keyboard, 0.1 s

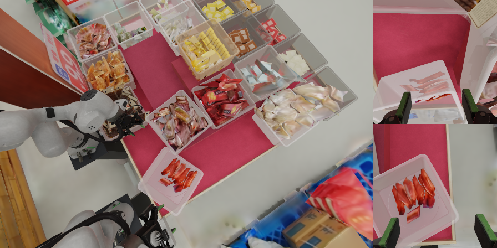R -82 684 -224, 44 87 23, 51 -2 -86, 91. L -293 901 159, 31 91 -27, 76 -7 65, 67. Camera 1072, -2 98 21, 100 2 0

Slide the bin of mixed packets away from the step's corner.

L> d2 f8 w1
